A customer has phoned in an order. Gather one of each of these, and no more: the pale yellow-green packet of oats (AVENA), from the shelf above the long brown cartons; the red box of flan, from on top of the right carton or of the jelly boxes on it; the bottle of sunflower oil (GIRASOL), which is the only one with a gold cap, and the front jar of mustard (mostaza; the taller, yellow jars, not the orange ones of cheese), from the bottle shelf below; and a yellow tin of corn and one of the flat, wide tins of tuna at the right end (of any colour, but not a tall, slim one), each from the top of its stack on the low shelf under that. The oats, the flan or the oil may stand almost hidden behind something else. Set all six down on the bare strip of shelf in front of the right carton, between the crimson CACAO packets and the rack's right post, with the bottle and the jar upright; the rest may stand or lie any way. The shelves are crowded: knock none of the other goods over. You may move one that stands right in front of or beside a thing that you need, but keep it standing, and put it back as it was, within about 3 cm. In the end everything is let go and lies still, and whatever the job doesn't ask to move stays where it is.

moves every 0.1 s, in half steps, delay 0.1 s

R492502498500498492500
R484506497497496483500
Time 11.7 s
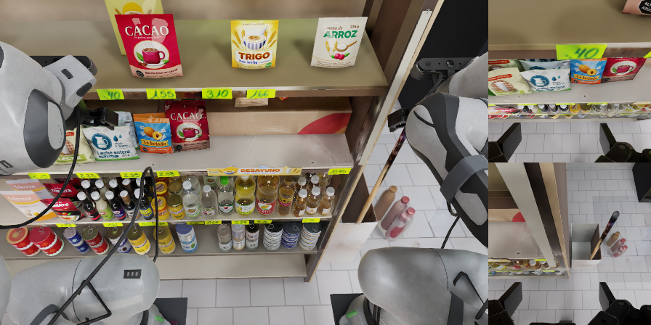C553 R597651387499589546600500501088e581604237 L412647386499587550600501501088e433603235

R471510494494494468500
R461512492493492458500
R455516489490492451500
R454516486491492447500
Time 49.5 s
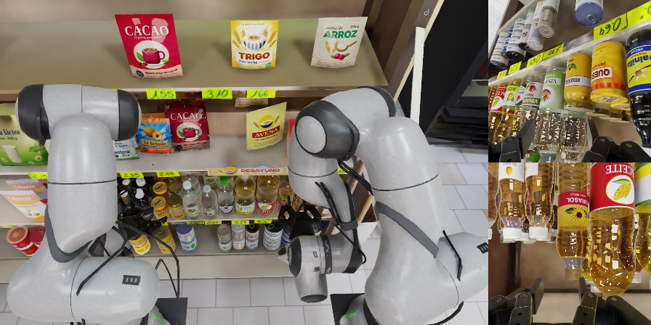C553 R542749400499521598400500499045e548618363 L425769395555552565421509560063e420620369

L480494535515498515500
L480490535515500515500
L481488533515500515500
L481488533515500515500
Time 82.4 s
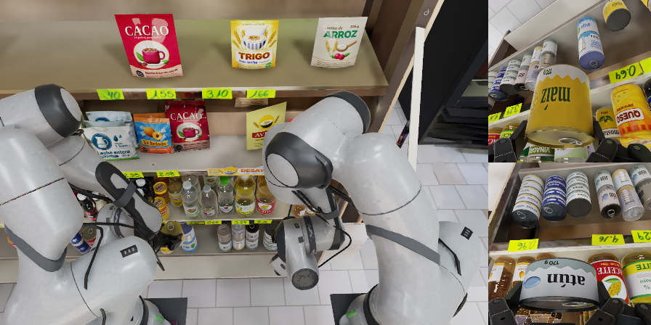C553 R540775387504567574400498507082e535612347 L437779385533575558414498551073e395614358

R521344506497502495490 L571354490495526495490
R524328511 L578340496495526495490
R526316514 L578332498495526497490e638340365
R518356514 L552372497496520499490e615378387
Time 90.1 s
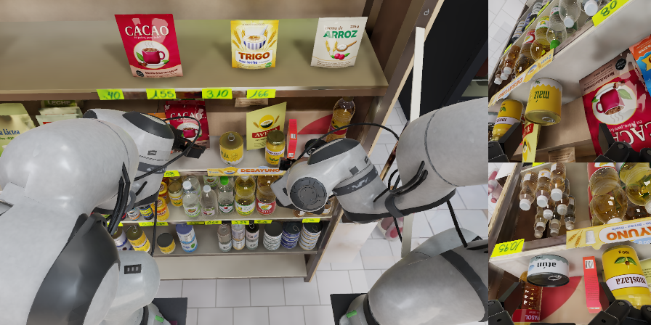C553 R543700399518567572404497526089e589575292 L461688408542574553423499564087e442579277

R483492472499508494500 L432494463496500499500
R490496481499504494500 L431492461496500499500
R498498489 L429492461496498499500
R504500493 L419490457496498499500
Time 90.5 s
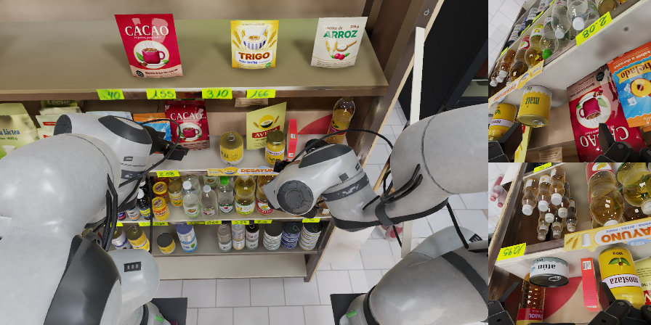C553 R541700397521567571405498530089e589575291 L449685404541574554421499561087e443581270

R503500495 L434494464
R501500494 L434494462496498499500
R499500494 L440496465
R499500496 L440496465496500499500
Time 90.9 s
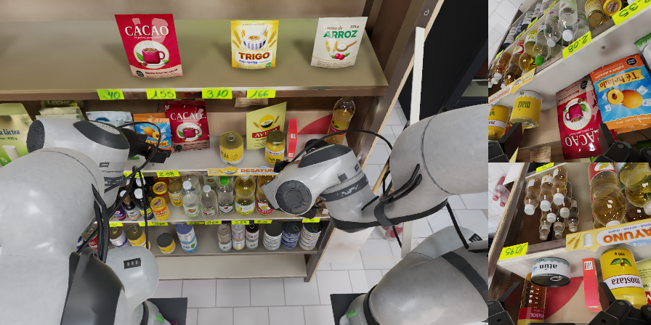C553 R541700396522567571405500530089e589575291 L438683401539573556419499558087e445583265

L445496468
L457498471496500499500
L466502475
L474504476494502501500
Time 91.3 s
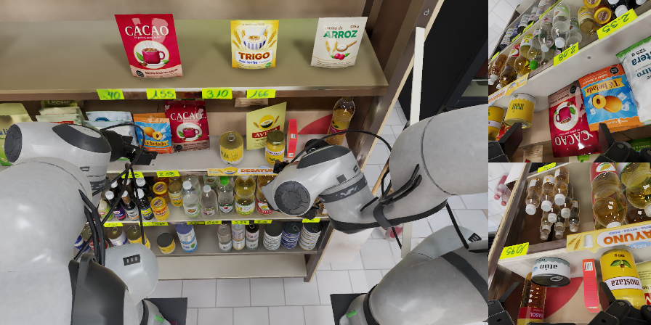C553 R541700396522567571405500530089e589576291 L430682398538573557417499556087e447585262

L478504479494504501500
L480504479494504499500
L481504482494504499500
L481506482494504499500e521502508
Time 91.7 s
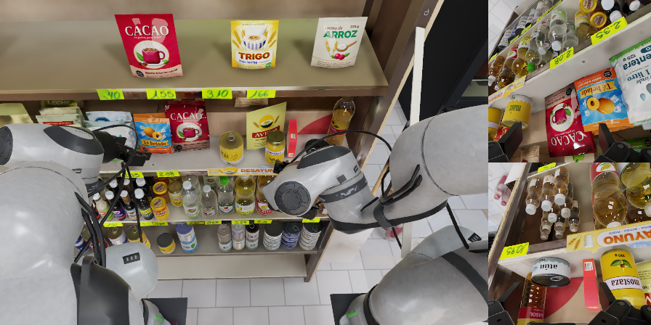C553 R541700396522567571405500530089e589576291 L427681397537573557417498556087e449586261

L483506482494504499500e521502508
L487506483494504499500
L493508486496506501500
L499508487496506501500
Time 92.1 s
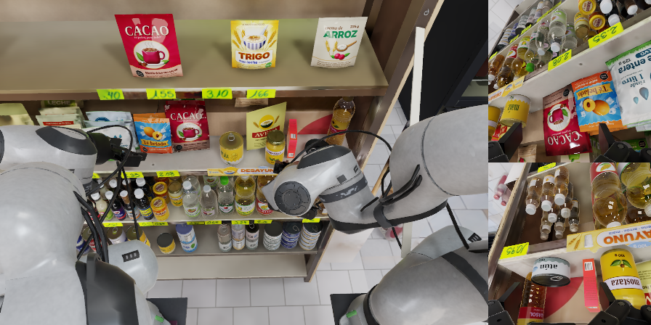C553 R541700396522567571405500530089e589576291 L425681396537573558416500554087e450586262

L500510488495508503500
L502510488495508503500
L502510488495508503500
L500508492496506501500
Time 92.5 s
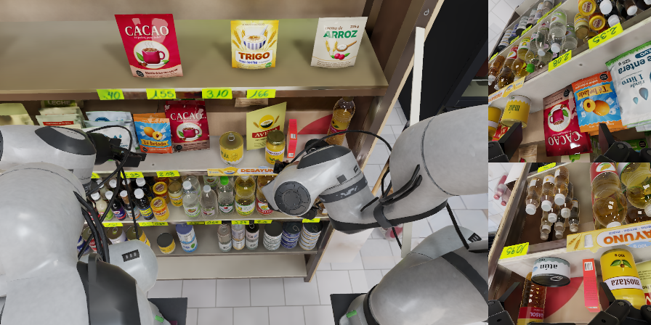C553 R541700396522567571405500530089e589576291 L425681395538573557417500555087e451586262

L499506494
L498504498
hold
hold
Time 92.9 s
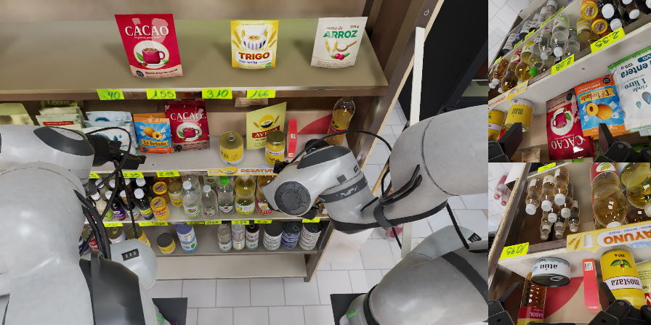C553 R541700396522567571405500530089e589576291 L425682394538574555417501556087e451586262

hold
hold
hold
hold
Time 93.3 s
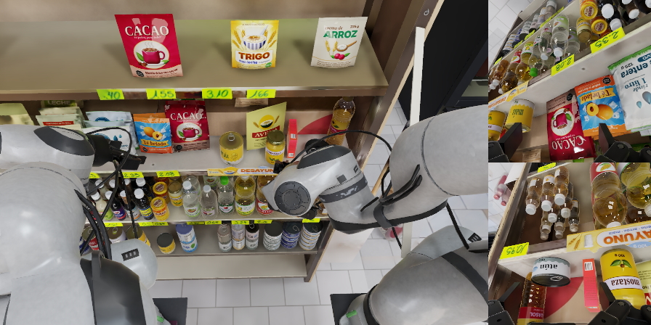C553 R541700396522567571405500530089e589576291 L425682394538574555418500557087e451586262

hold
hold
hold
hold
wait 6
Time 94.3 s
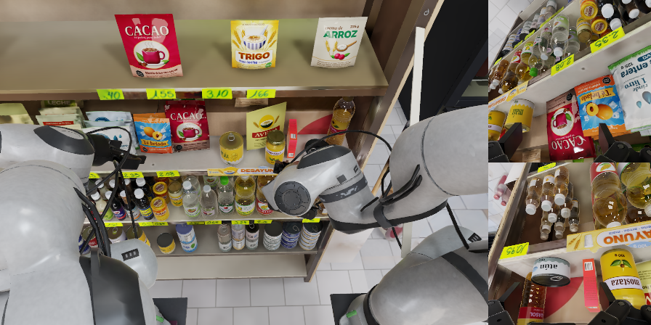C553 R541700396522567571405500530089e589576291 L425682395538574555418500557087e451586263

hold
hold
hold
hold
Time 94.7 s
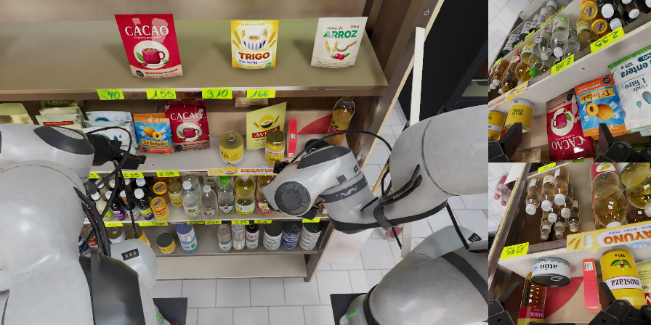C553 R541700396522567571405500530089e589576291 L425682395538574555418500557087e451586263

hold
hold
hold
hold
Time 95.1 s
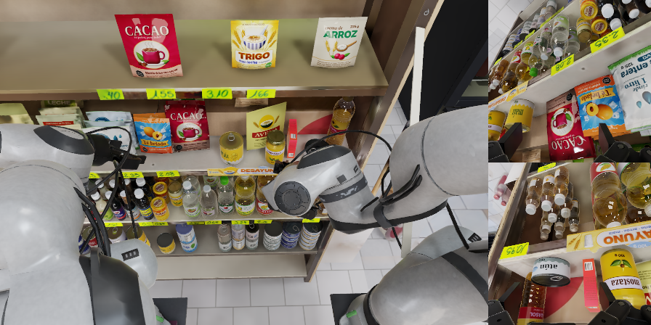C553 R541700396522567571405500530089e589576291 L425682395538574555418500557087e451586263

done
